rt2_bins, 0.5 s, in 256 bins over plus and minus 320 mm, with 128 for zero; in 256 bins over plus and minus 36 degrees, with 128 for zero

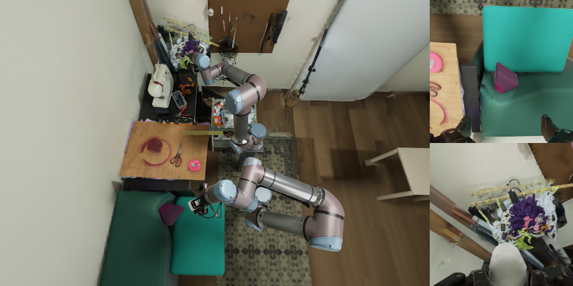R 487 -745 340, 39 -72 -58, -81 3 -58, 42. L 374 281 404, 44 4 -90, -3 100 3, 87. Camera 284 394 1450, 1 -38 -93, -100 -2 0

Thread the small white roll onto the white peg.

0 107 70 128 71 160 115 250 128 128 128 128 128 128 0
